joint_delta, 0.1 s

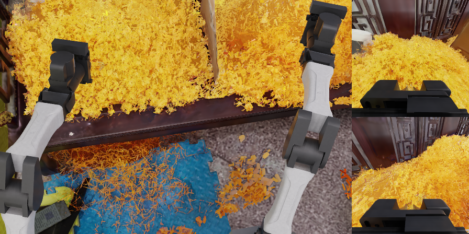R joints -25 132 110 -4 -2 -1, 586 -584 440, 82 -36 -44, -40 -92 0, 16. L joints -19 133 105 1 1 0, 605 101 405, 84 -30 -46, -33 -94 1, 14. Camera -71 -56 1562, 37 -6 -93, -17 -99 0

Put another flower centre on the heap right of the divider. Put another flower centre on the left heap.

R501517508569516506484 L497511498570489504486
